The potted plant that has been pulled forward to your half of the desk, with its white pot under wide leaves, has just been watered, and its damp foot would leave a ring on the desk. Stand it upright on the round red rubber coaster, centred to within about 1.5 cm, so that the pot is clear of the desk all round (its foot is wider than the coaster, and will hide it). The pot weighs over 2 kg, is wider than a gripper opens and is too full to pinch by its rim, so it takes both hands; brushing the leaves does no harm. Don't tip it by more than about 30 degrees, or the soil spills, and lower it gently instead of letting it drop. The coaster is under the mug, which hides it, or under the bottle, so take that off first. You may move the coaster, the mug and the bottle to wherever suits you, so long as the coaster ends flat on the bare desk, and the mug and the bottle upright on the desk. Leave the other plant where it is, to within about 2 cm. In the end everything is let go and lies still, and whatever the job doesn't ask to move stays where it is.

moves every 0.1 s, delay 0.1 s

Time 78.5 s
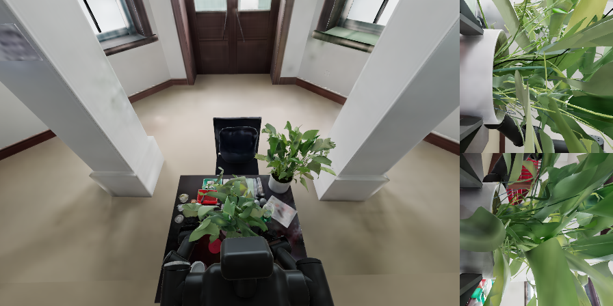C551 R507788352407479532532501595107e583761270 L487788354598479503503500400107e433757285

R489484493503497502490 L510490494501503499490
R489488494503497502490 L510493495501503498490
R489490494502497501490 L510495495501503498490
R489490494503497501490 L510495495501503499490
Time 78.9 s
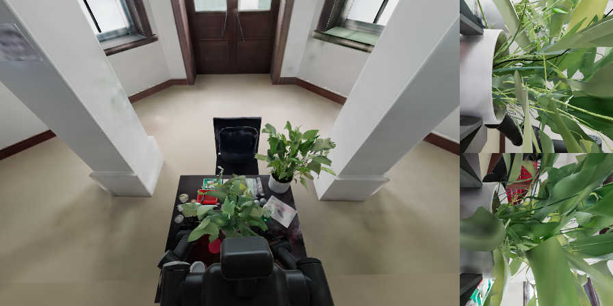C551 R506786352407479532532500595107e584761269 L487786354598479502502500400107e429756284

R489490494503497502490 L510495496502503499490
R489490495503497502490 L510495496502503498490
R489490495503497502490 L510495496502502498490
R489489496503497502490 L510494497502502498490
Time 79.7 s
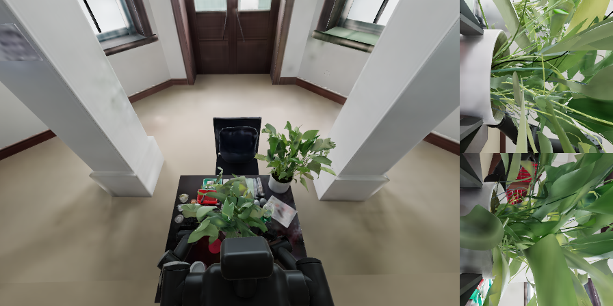C551 R507787351407480531532500595107e585761269 L487787354598480502502500400107e429756284

R489489496503497502490 L510494497502502498490
R489489496503497502490 L510494497502502498490
R489489496503497502490 L510494497502502498490
R489489495502498502490 L510493496502502498490
R489488495502498503490 L510492496502502498490
R486488493503498503490 L507493494502502498490
R484488491503497502490 L505493492502503498490
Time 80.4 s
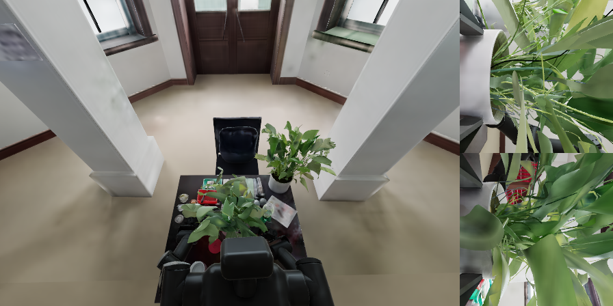C551 R506787351407480532532501595107e585761268 L487786353598480502502500400107e428756283

R479488486503497502490 L500493487501503498490
R477487483503497502490 L497493483501502498490
R474488478502498503490 L493495479501502498490
R471487476502498503490e499501493 L491495477502502498490
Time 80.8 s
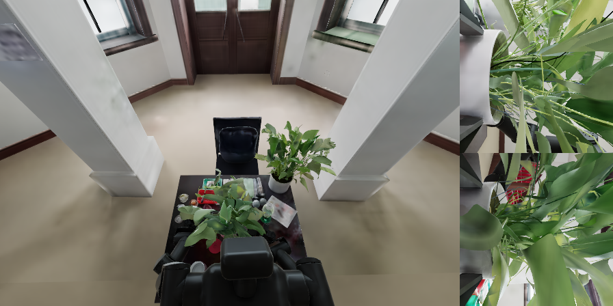C551 R503786347407480531532500595107e585761266 L483786349598479502502500400107e425756280

R470486475502498503490e499501494 L489494476502502499490
R470485474503497503490 L489494476502502499490
R500500500500500500490 L500500500500500500490
R500500500500500500490 L500500500500500500490
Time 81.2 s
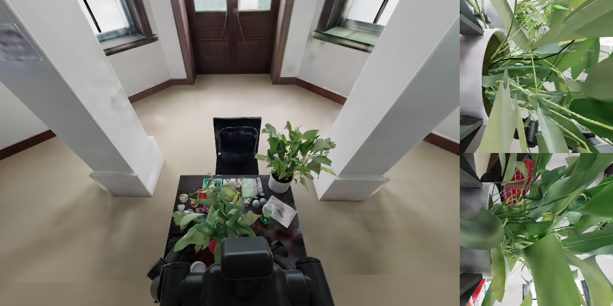C551 R496786341408479533533501594106e585761263 L477787344598481503502498400106e420755275

R499493501503500500486 L504493502
R497491500503499502487 L508494501502500499490
R498492501502499502487 L511495501501501498493
R495491500502499502487 L509495500501501498493
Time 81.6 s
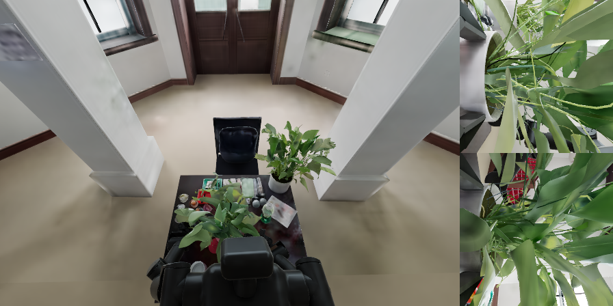C551 R498787342408481534535501594104e585761263 L476788345598481504504498400099e420755275

R494491499 L507496499501501499493
R494491499 L507496499
R494491499 L507496499
R494491499 L507496499
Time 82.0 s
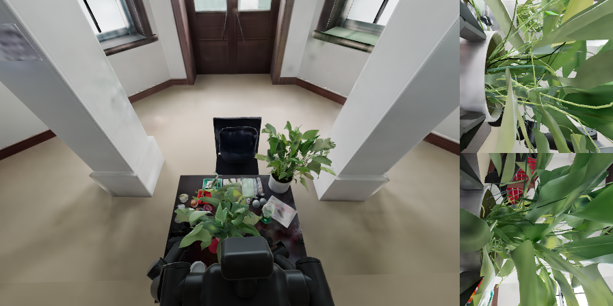C551 R499787343408481534535501594104e585761263 L476788345598481504503498400098e420755275

R494491499 L507496499
R497491498502498501507 L504496499501501499514
R501492497 L500497499
R506497495501498498514 L494502499501501502506
R511505494499499494500 L488508500501501506500
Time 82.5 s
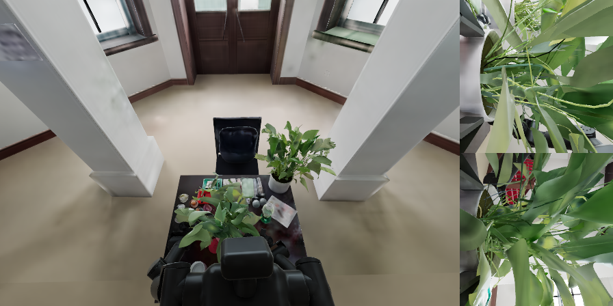C551 R499786342407481533533500594104e588760262 L476787345598481503502499400106e419755275

R515513493497499491500 L486512501501501510500
R516517494497499490500 L486514501501500511500
R514514496498499491500 L488512500500500509500
R511510497498500492500 L491510499500500507500
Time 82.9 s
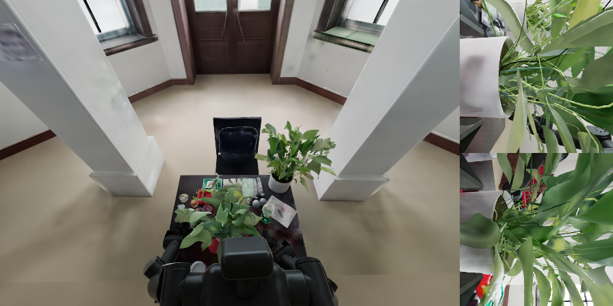C551 R504791340406493532532500595106e594758261 L471792345600494502502500400106e416753276

R510509498498500493500 L493508500501501506500
R508508498499499495500 L495507500501501506500
R507506499499499496500 L495506500500500505500
R506505499499500496500 L496505499500500504500
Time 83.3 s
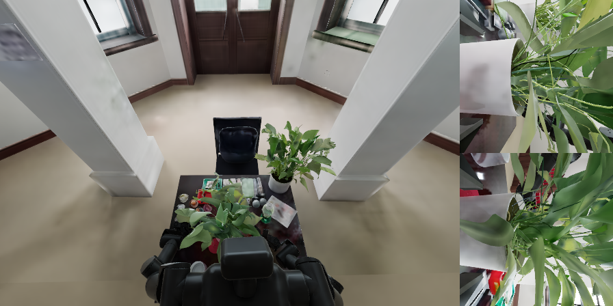C551 R507794339405501531531499595106e599756260 L468795345600503502502501400106e414752276

R506505499499500497500 L497505499500501503500
R505505498499500497500 L497504499500501503500
R505505499499500496500 L497504500500500503500
R505504499 L498503500
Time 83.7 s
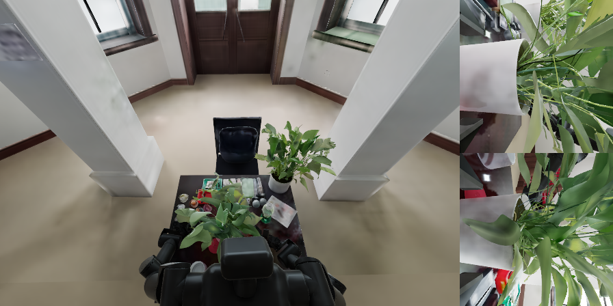C551 R509796338405506531531499595106e601755260 L466797345600507502502501400106e413751277

R503502500 L500502499
hold
Le497497502
Le497497502
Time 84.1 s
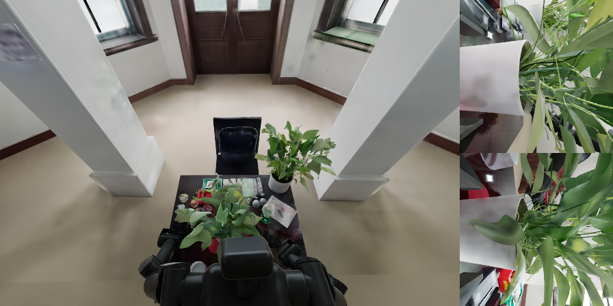C551 R509797338405508531531499595106e602754259 L466797345600508502502501400106e412751277

hold
hold
hold
hold
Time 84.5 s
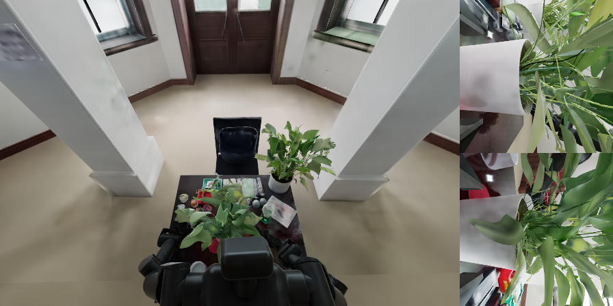C551 R510797338405508531531499595106e601754260 L466797345600508501501501400106e412750277

R494497507501494504500 L507496500500500495500
R486495514501488508500 L514491500500500490500
R482491519502489511500 L519489500500500487500
R482489516503492513500 L518489501500499486500
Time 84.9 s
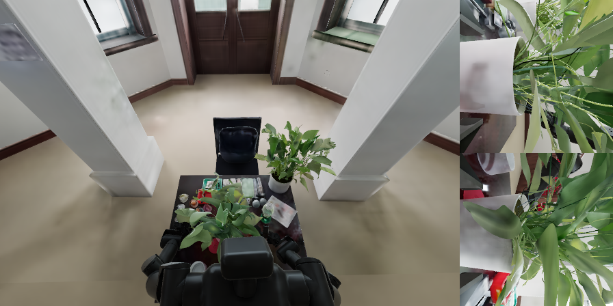C551 R507796341402500521521500598106e596757266 L470795345600499501501501400106e416752278

R482489510503494514500 L517489501500499487500
R482487508502495515500 L517489501500499487500
R485492506501497509500 L513494501500499492500
R488498504 L511499501
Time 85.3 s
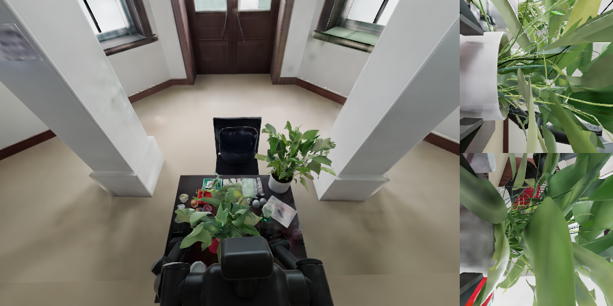C551 R500791344403480512512500599106e582760275 L477791345598481502502500400106e424756279

R492499500 L507500500500501500500
R492498498 L507499498
R492497497500498501500 L506498498
R491497496e501499506 L507498497500502499500
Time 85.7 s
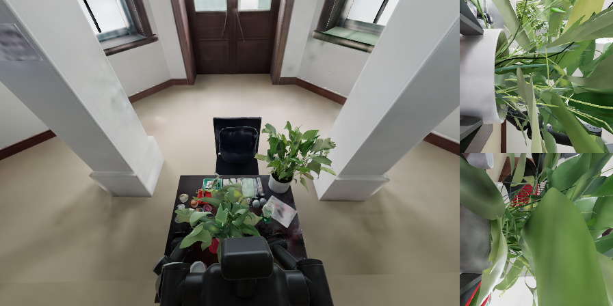C551 R498791345403480511512500599107e579761277 L479791345598480502502500400107e425757279

R490495496501498501500e501498506 L508497497
R488493495502497501500 L510496497501503498500e500498505
R489490497502497502500 L510494498501502498500e498498505
R489487498502498503500 L510492499502502499500
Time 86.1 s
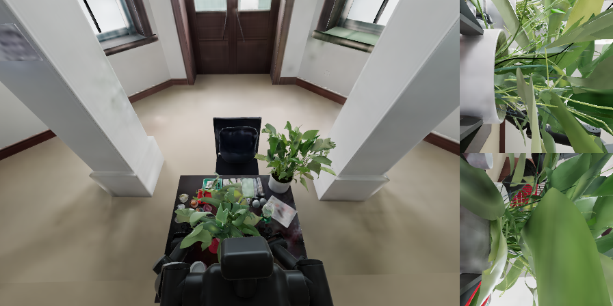C551 R498791345403480511511500599107e580760278 L479791345598479502502500400107e424756279

R489483497502498503484 L509488499502503499484
R489479497502498502484 L509484498502503498484
R489478496502498502484 L509483497502502498485
R490478495502498503490 L509483496501502498490
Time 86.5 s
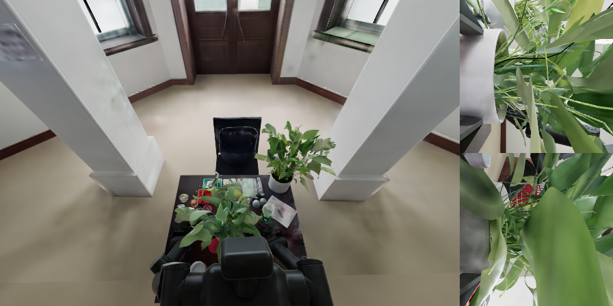C551 R498788345403480511512500599107e583760277 L479788346598480502502500400107e421755279

R490483495502498503490e505498503 L509488496501502498490
R490487495502498503490e502499504 L509492497502502498490
R489489496502497502490 L509494497501502498490
R489488497502498503490 L509494498502502498490
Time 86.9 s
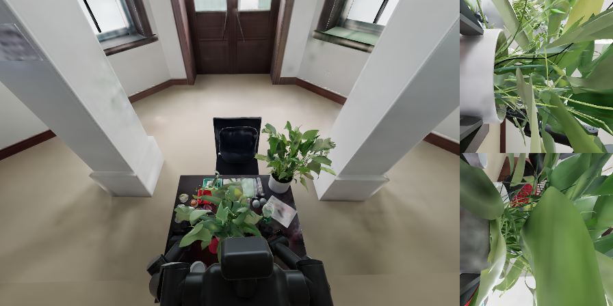C551 R498786345403480512512500599107e586759277 L479786345598480502502500400107e419754277

R489488496502498503490 L509494498502502498490
R489489496502498503490 L509494497501502498490
R490488496502498503490 L509494497501502498490
R490488496502498503490 L509494498502502498490
R489489496502498503490 L509494498502502498490
R489489496502498503490 L509494497501502498490
R489488496502498503490 L509494498501502498490
R489488496502498503490 L508494498502502498490
R489489496502498503490 L508494498502502498490
R489488496502498503490 L509494497501502498490
R488488496502498503490 L509494497501502498490
R486488493502498503490 L506494495502502498490
R484488491502498503490 L504494492502502498490
R480487486502498503490 L499494488501502498490
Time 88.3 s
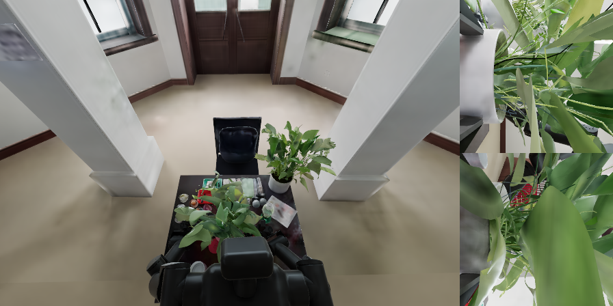C551 R497786344403480511512500599107e586759276 L478786344598480502502500400107e417754276

R477487483502498503490 L496493485501502498490
R474487480501498503490 L493494481
R472487477501498503490 L491494479
R471486475502498504490 L489494477
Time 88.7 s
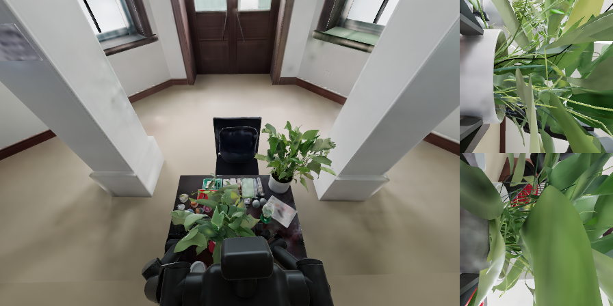C551 R492786339403480511512500599107e585760274 L473785339598480502502500400107e414753273

R471486475502498504490 L489494477
R478486483501498504490 L496495485
R480485485501498504490 L498495487
R479484485502498504490 L496494487
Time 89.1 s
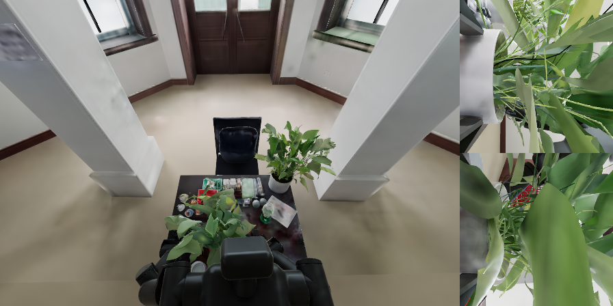C551 R486786332403480511511500599107e584761270 L467785332598480502502500400107e409750267

R478485484502498504490 L495495486
R483485489501498504490 L501495491
R485485490501499504490 L502495492
R484485490502499504490e498500503 L501494492
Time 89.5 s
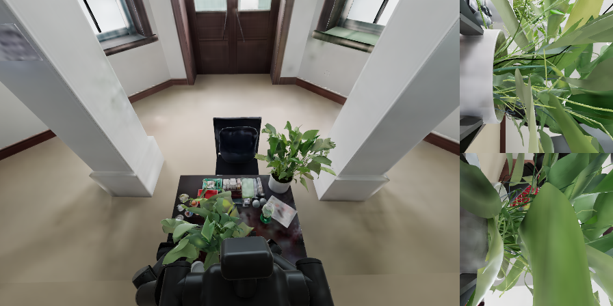C551 R483786328403480511511500599107e584761269 L463785329598480502502500400107e407749265

R484485490502499504490e498500504 L501495492e494496499
R486485491502498503490 L503495493e495496501
R488485493502498503490 L505495495
R488485493502498504490 L504495495
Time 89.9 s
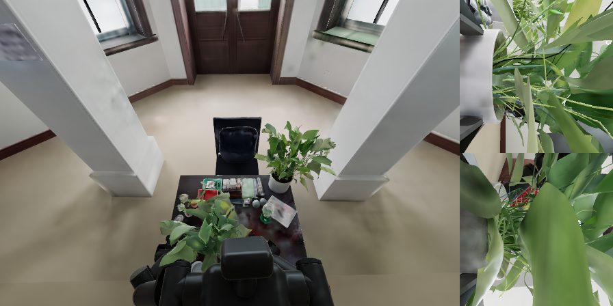C551 R481786326403480511511500599107e584761269 L461785326598480502502500400107e405748264

R487485492502498504490 L503495494
R487486492502499504490 L503496494
R488486493502499504490 L505496495
R489485494502499504490 L505496497
